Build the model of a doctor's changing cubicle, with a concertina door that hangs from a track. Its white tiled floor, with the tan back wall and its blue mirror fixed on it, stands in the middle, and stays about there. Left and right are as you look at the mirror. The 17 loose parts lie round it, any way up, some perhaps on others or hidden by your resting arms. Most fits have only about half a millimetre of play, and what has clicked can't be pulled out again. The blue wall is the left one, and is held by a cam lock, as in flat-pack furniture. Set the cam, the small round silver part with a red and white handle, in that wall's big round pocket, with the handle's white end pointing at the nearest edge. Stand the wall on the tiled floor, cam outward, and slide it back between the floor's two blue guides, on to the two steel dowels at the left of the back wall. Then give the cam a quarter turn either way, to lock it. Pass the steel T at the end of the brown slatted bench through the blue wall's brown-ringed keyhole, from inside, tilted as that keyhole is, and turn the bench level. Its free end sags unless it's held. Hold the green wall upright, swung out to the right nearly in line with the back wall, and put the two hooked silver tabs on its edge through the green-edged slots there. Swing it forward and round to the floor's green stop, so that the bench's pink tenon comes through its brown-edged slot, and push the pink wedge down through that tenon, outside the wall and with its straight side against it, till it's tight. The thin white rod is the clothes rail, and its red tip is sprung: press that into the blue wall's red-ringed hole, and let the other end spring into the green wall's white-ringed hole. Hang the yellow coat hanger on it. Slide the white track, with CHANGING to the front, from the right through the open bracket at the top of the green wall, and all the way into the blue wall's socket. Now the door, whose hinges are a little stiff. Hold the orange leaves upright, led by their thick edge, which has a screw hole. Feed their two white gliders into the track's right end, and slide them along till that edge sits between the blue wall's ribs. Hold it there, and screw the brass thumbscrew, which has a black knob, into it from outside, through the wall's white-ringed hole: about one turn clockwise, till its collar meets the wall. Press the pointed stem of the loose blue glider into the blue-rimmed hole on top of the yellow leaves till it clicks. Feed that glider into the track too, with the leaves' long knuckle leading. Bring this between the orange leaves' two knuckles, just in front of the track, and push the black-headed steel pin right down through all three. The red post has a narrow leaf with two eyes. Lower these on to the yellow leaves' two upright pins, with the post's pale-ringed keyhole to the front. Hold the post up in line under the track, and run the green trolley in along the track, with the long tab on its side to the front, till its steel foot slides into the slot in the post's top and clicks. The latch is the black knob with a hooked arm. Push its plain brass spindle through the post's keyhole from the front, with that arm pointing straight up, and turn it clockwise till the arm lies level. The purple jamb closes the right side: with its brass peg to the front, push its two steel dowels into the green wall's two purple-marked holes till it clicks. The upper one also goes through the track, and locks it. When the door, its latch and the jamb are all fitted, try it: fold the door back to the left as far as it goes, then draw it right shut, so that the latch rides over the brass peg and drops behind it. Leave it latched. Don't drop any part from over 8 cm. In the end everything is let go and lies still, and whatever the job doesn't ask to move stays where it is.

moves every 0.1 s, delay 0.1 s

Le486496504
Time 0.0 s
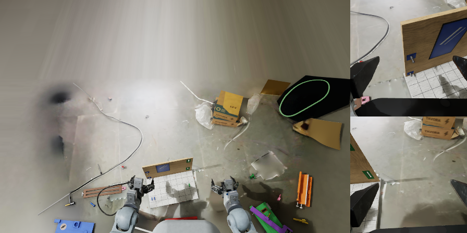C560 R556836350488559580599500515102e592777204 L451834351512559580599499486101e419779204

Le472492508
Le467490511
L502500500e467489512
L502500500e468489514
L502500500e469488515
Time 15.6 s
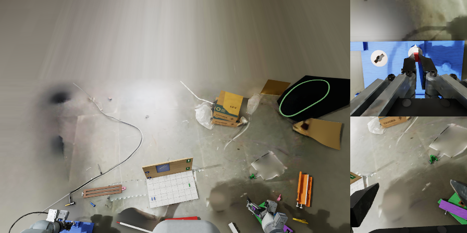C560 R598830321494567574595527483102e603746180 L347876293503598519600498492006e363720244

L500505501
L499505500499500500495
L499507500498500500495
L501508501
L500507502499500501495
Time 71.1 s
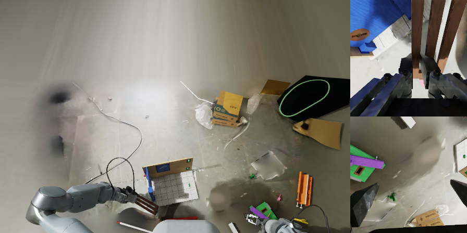C560 R592841299476589539408467519102e642692243 L439873330547587516475530408012e378727289

L518498482494485489490
L520497485494485489490
L519498484494485489490
L520497486494485489490
L520498487494485489490
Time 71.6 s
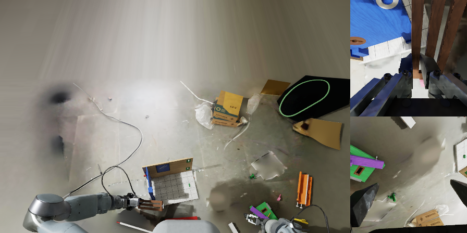C560 R592841299476589539408467519102e642692243 L448872323558579521507521402012e376730284

L521498490494485489490
L521499490494485490490
L521498492494485490490
L522498492493485489490
L522499494493485490490
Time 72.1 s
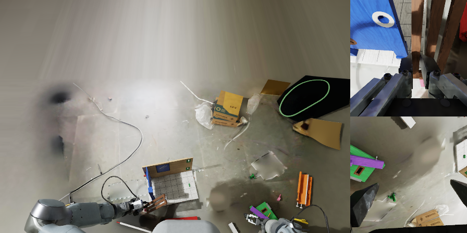C560 R592841299476589539408467519102e642692243 L458871319564571530537506407012e376736281

L522499496494484490490
L523498498494485490490
L522499498493485490490
L522499501494485490490
L522500501494484490490e505518492
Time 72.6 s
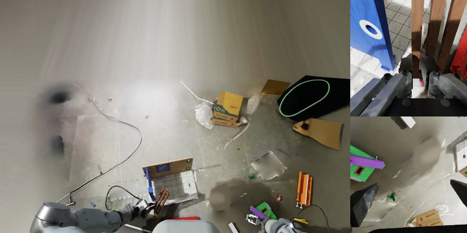C560 R592841299476589539408467519102e642692243 L468871319565564541562487422012e378742280

L522500501493485491490e505518491
L521500503493485491490
L522499505494484490490
L521500505494484490490
L520501504493485490490
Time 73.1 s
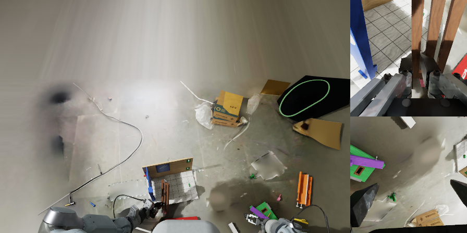C560 R592841299476589539408467519102e642692243 L477871321561560552578468446012e381751277

L520500506493485490490
L520500507493485490490e508520486
L520500508493485490490e508521483
L519501509493484490490
L519501509493484490490
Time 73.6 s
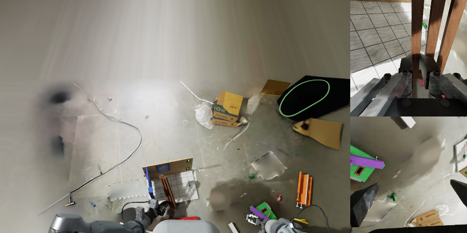C560 R592841299476589539408467519102e642692243 L486872325555558560582448474012e386761272

L517501510493485490490
L516502511493485491490e512520484
L516501513494485490490e513522480
L516502512493484489490
L514503513493484490490
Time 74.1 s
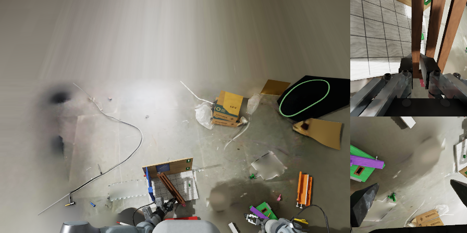C560 R592841299476589539408467519102e642692243 L495873330547557567574433505012e393771266

L515501514494485490490
L515501514495485489490e520521479
L513502515494484489490e521522475
L511504515493484489490
L511502517494484490490
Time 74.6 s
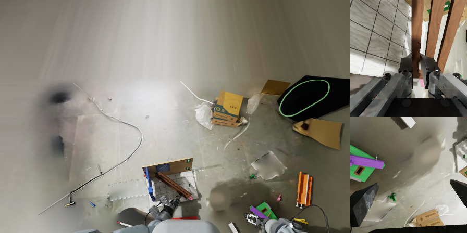C560 R592841299476589539408467519102e642692243 L503874337539558571555423532012e403780258

L510502519495484490490
L511502518495484490490e530520478
L509503519496484490490e533519475
L507505518495483489490
L504505520495483490490
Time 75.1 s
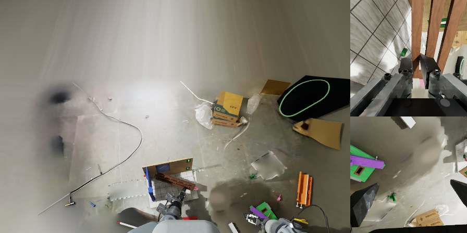C560 R592841299476589539408467519102e642692243 L509875346529559575528419552012e417789250

L503503523496483491490
L502502521496484492490e536511488
L500504517497487493490e533509487
L498505513497489494490
L496504507498494497490
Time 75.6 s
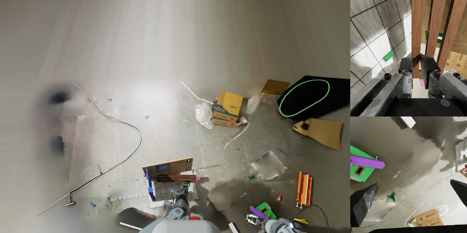C560 R592841299476589539408467519102e642692243 L511876355519561577502421561012e432794246

L498502507499495498490
L498502507499494498490
L499501508498494498490
L498501508498494498490
L498501509499494497490e516502497
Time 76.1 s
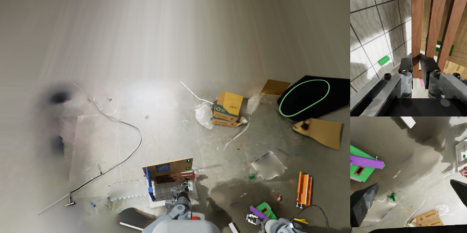C560 R592841299476589539408467519102e642692243 L511876359514562577493423564011e437795246

L499501508499494497490e516502496
L498502504499496499490
L498502501
hold
hold
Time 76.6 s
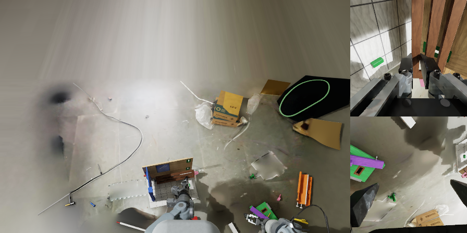C560 R592841299476589539408467519102e642694243 L511877361511563577488424564012e442795245

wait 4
R486500507500499500500
R473500513499498501500
R461499518499497503500
R474498514
R474498514500498502500
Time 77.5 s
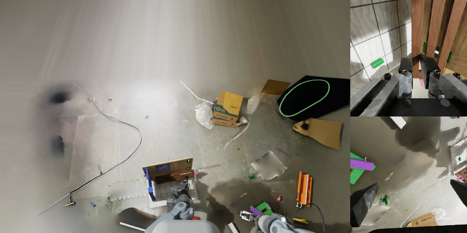C560 R582842304474589537408466517102e643701243 L511877361511563577488424564012e442795245

R470500514498498502500
R462498519499498503500
R475497514
R475498513500498502500
R471500514498497502500
